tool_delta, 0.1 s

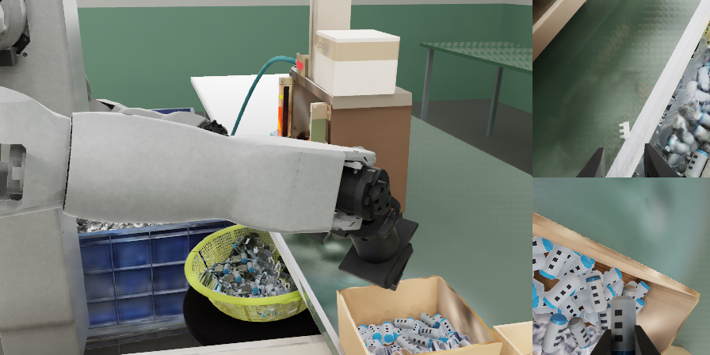R 180 406 657, 36 84 41, 56 -54 62, 13. L -4 496 1126, 61 60 -52, -73 15 -67, 23. Camera 527, 0 35 93, 100 0 0

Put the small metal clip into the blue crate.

R484494496501498503487 L501499501501501501501
